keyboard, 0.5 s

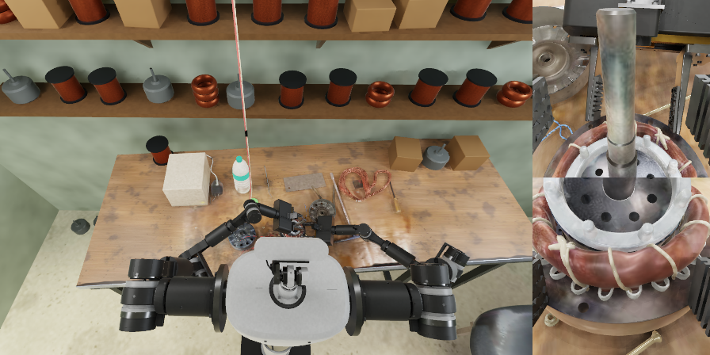R 180 1317 595, -89 42 18, 20 0 98, 66. L 147 1235 601, 81 59 0, -4 6 -100, 60. Camera 1380, -1 82 57, 100 1 0

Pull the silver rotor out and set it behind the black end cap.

R> x1 L> d2 f3 w2 x1
